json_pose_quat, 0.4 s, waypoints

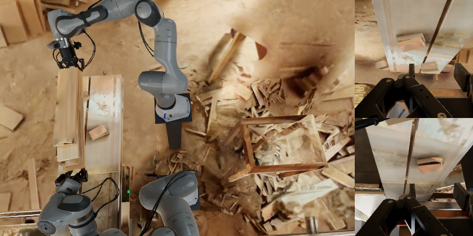R 496 -385 233, -6 68 -73, -100 -10 -1, 56. L 440 134 233, 4 -69 -72, 100 8 -2, 56. Camera -33 322 1355, -2 -35 -94, -100 7 0
{"right": {"position": [0.496, -0.385, 0.233], "rotation": [0.247, -0.691, 0.624, 0.268], "gripper": 0.056}, "left": {"position": [0.440, 0.134, 0.233], "rotation": [0.268, 0.626, 0.685, -0.259], "gripper": 0.056}}

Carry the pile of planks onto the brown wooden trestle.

{"right": {"position": [0.473, -0.325, 0.334], "rotation": [0.259, -0.670, 0.640, 0.274]}, "left": {"position": [0.445, 0.173, 0.335], "rotation": [0.267, 0.641, 0.670, -0.264]}}
